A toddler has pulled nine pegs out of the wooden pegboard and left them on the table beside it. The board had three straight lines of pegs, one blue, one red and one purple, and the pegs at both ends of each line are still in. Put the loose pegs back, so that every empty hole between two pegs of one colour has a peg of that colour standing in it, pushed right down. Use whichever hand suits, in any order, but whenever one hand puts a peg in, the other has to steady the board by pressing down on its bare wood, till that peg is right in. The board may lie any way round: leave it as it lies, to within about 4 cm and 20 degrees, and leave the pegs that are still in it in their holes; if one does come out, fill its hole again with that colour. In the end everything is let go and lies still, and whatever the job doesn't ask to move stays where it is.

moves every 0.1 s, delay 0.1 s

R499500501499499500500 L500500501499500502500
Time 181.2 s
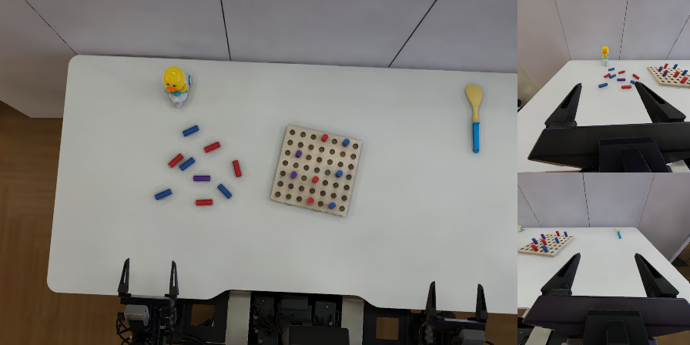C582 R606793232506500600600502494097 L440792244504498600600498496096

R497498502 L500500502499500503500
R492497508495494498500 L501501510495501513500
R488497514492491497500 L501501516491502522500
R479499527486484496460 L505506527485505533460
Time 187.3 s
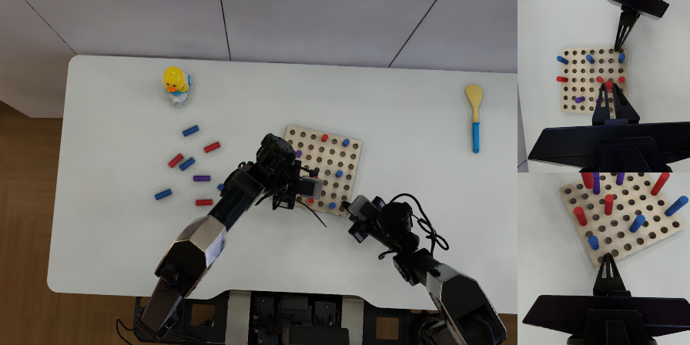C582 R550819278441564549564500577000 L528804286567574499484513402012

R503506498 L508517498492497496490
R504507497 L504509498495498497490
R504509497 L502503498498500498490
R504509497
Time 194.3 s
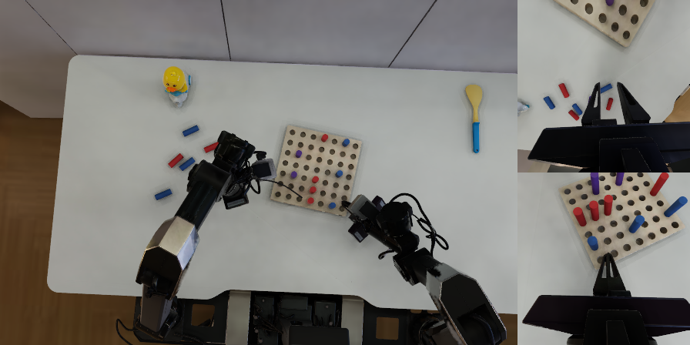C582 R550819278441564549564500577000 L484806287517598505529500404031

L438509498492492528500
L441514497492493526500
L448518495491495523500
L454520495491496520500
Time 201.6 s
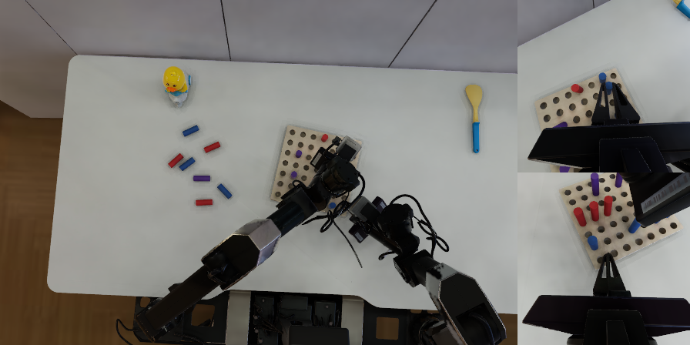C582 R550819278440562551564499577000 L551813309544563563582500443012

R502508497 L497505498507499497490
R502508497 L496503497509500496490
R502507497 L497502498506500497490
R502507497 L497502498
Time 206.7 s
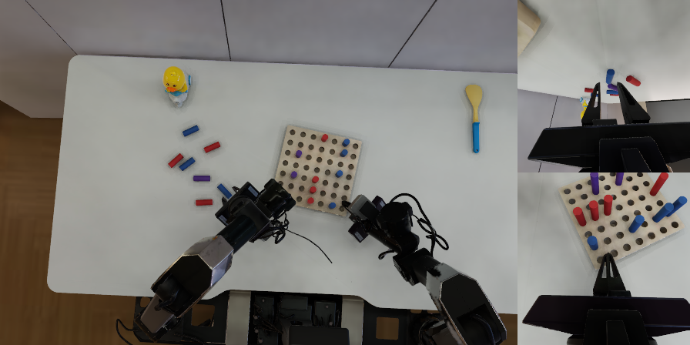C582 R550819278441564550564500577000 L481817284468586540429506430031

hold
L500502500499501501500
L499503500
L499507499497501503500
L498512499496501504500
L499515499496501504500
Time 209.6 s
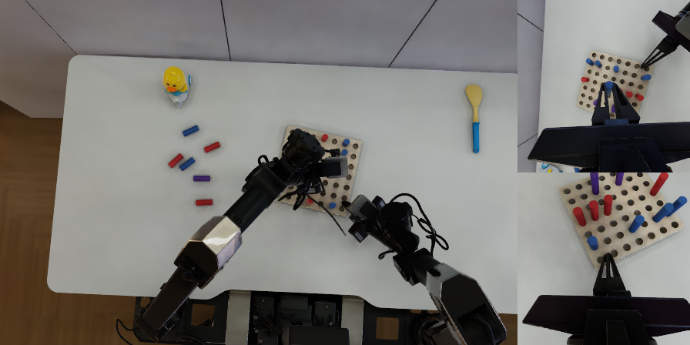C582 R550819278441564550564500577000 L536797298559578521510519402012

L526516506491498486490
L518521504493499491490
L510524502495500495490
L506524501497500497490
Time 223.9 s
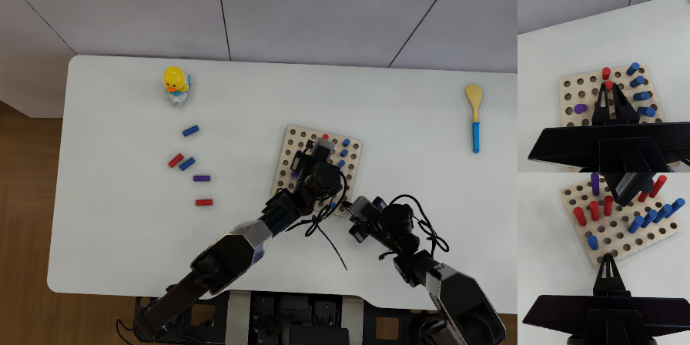C582 R550819278440562551564499577000 L537815311531560573592498462012

R502508497
R502508497
R502508497
R502508497
R502508497
R502508497
R502508497
R502508497
R502508497 L501500500
R502508497 L501500499
R502508497 L501499500500501499514
R502508497
R502508497
R502508498 L500498500500500500494
R502508497 L500495500501500499493
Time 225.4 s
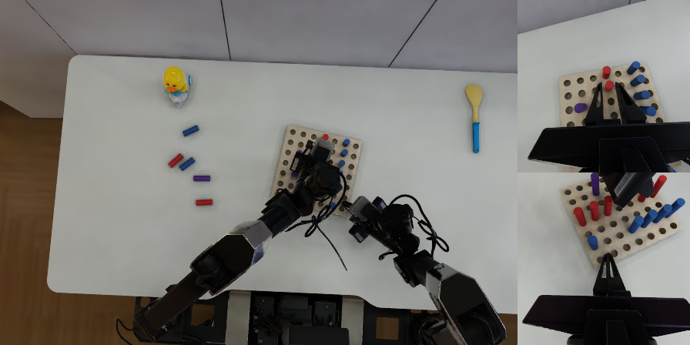C582 R550819278440562551564499577000 L537816311531561573592498462024

R502508497 L500492500
R502508497 L500488500501500498500
R502508497 L500485500502500497500
R501506498 L497485500501499497500
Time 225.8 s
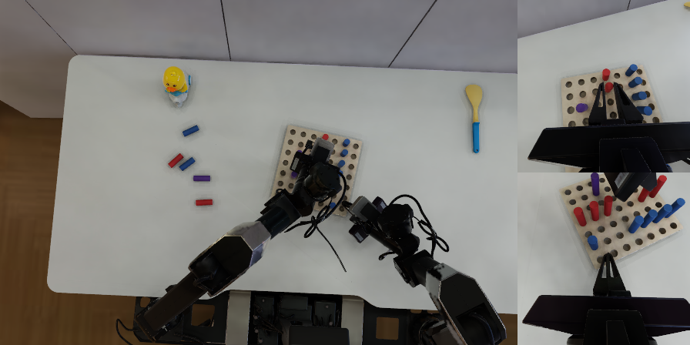C582 R550819278440562551564499577000 L537813311532559574592497462018

R501504499 L495486499499499497500
R500502500 L483489497493495495500
R500500500 L472491495487491493500
L452490493478484489513
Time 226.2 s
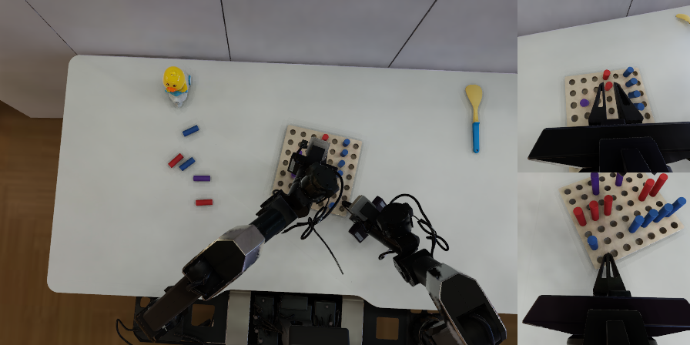C582 R550819278441563550564499577000 L534809310533561572593490466018

L440489489472479485513
L430488484469473483508
L427489480468470482500
L429492476467468481500
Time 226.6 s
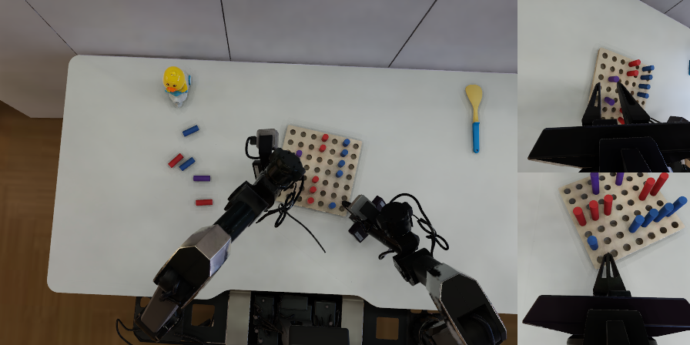C582 R550819278441564550564500577000 L512807303529580552592462507030

L432494476468466481500
L436497474469466481500
L440500473469465481500
L446507473471466482500
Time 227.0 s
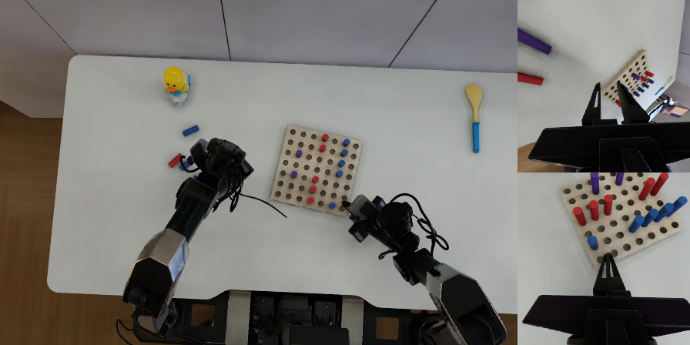C582 R550819278441564550564500577000 L487806293536589527562456565030

L451512475474468483500
L459517477477472485500
L465519480479475487500
L474519484484480489500
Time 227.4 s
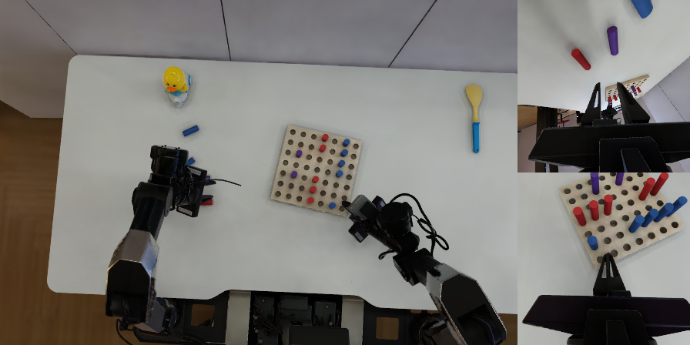C582 R550819278441564550564500577000 L470810284549586513519475595030

L480518488488484491500
L487513492491489494500
L490510494493492496500
L495506497496496498500
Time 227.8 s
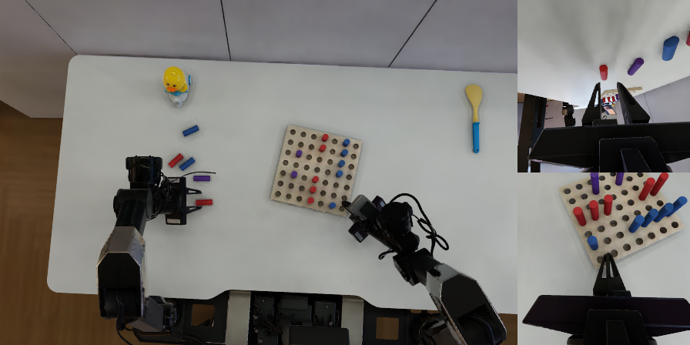C582 R550819278441564550564500577000 L464816279555583511498488599030

L498503498
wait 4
L500502500
L499503500498500499500
L499507499495499499500
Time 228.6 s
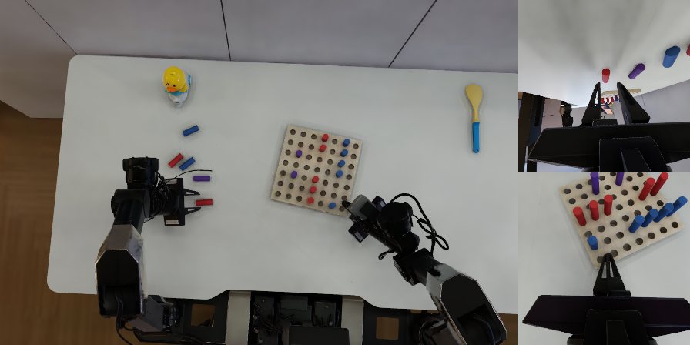C582 R550819278441564550564500577000 L463817278556582510496491599030

L498511498493499500500
L498513498494499500500
L498513499496499500500
L499510500
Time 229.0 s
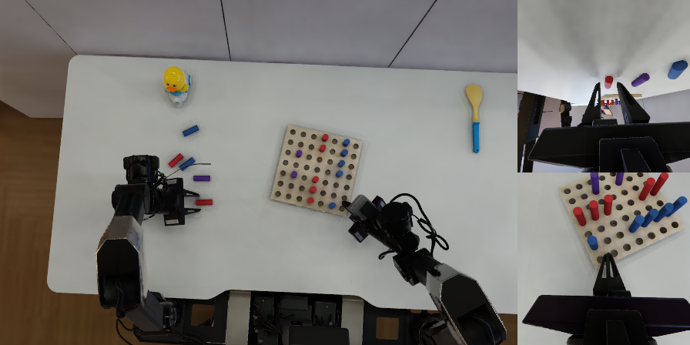C582 R550819278441564550564500577000 L462820278557582505495498600030

L500507500
L500503500499500500470
L500501500499500500470
L500501500500500500484
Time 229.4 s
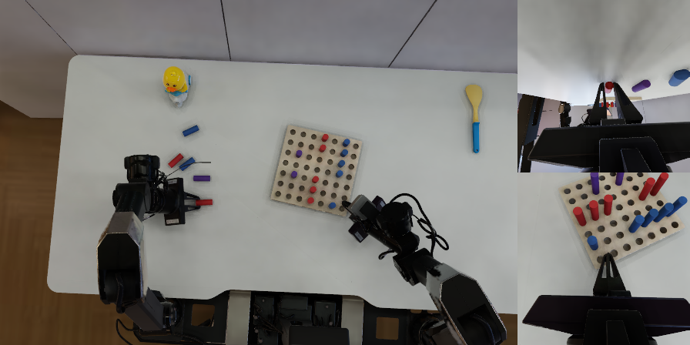C582 R550819278441564550564500577000 L462823278557582504494500600015

L500501500500500500490
L500500500500500500490
L500500500500500500490
L501498501501501501490
L502495501502503501490
L510483505508510504490
L518473509513517507490
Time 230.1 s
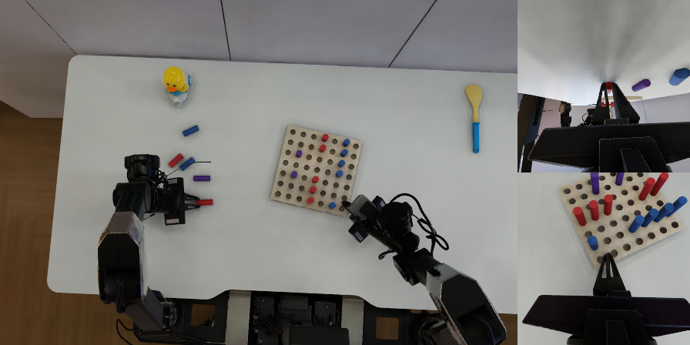C582 R550819278441564550564500577000 L463822278556583503496498600012

L531460516521527511490
L539454520526534514490
L549454523530539514490
L553459524532540514490
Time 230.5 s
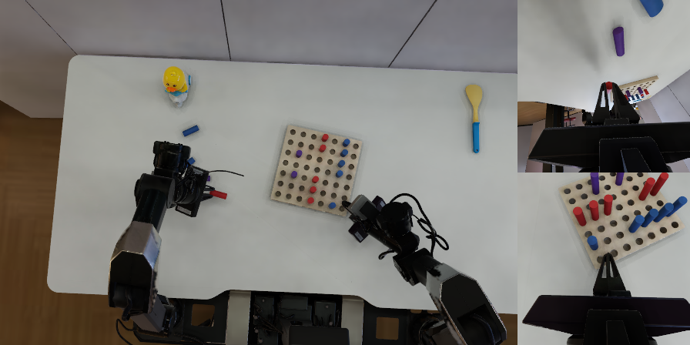C582 R550819278441564550564500577000 L474809284543590508537474589012

L557472523532540515490
L559483522531540516490
L563493521531540516490
L565499520531538515490
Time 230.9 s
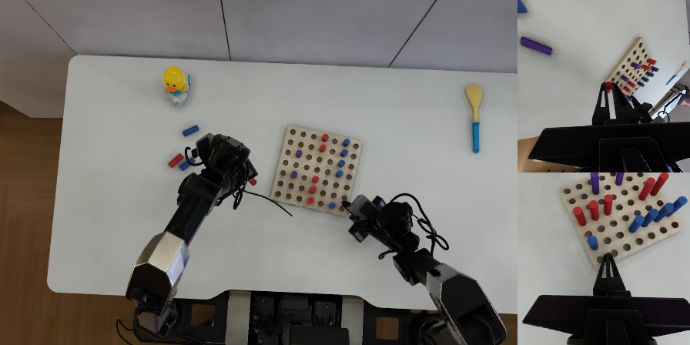C582 R550819278441564550564500577000 L494798294531591528583459537012

L565504517530535514490
L564508514529533514490
L558514510526528513490
L552520507523524511490
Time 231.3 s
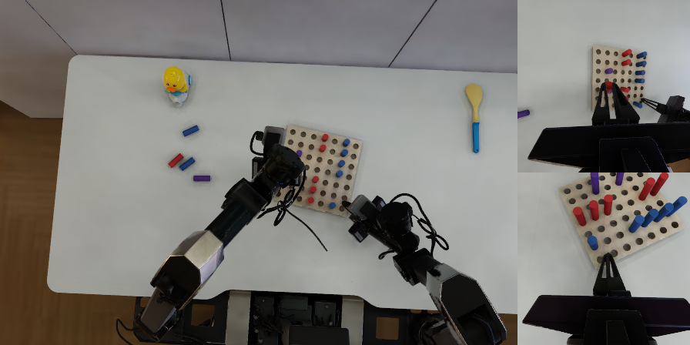C582 R550819278441564550564500577000 L518799302532580550594476477012

L540524503518518508490
L531525502514513506490
L520520501509508505490
L514514500506506503490
